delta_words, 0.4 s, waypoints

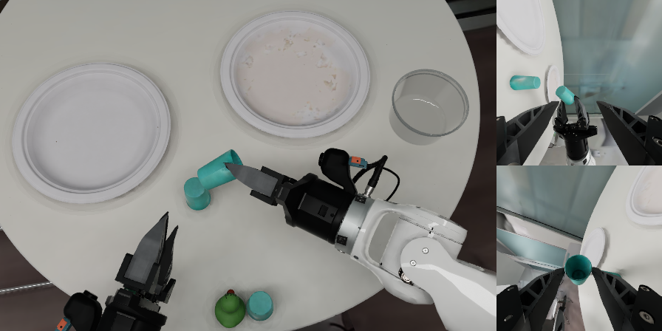R -17 614 242, -86 17 48, 31 92 24, 38. L -97 585 152, 34 0 94, 0 -100 0, 60. Camera 750, 0 93 37, 100 0 0

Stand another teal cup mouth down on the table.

R up 11 near 14 tipnear 10 ccw 1 tipleft 13 close 38 L right 0 close 1
